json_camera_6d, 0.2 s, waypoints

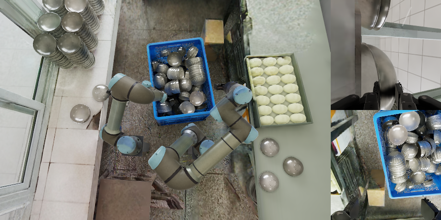R 356 -148 1058, 8 -28 96, -100 -4 7, 88. L -439 -135 1363, -92 -14 -38, 40 -18 -90, 24. Camera 1314, -3 -22 -97
{"right": {"position": [0.356, -0.148, 1.058], "rotation": [-0.019, 0.959, 0.284, -0.997, -0.040, 0.069], "gripper": 0.088}, "left": {"position": [-0.439, -0.135, 1.363], "rotation": [-0.059, 0.974, -0.220, 0.399, -0.179, -0.899], "gripper": 0.024}}

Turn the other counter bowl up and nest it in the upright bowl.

{"right": {"position": [0.356, -0.148, 1.058], "rotation": [-0.019, 0.959, 0.284, -0.997, -0.040, 0.069], "gripper": 0.088}, "left": {"position": [-0.441, -0.139, 1.347], "rotation": [-0.061, 0.974, -0.218, 0.398, -0.177, -0.900], "gripper": 0.000}}
